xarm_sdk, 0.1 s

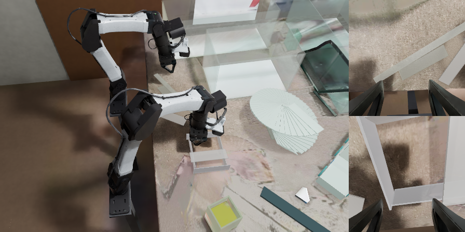R 324 -73 76, -2 -1 -100, -14 -99 2, 66. L 258 257 160, 24 -1 -97, -1 -100 1, 60. Camera 159 -673 1082, 7 58 -81, 99 -12 0
right.set_servo_cartesian([324.3, -73.5, 76.2, 179.0, 1.2, -8.1])
right.set_gripper_position(570)
left.set_servo_cartesian([257.7, 256.8, 159.8, 179.4, -13.7, -0.5])
left.set_gripper_position(520)

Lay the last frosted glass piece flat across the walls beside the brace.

right.set_servo_cartesian([307.3, -37.7, 89.2, 180.1, -0.3, -14.3])
left.set_servo_cartesian([257.7, 256.6, 159.8, 179.3, -13.6, -0.5])
left.set_gripper_position(519)
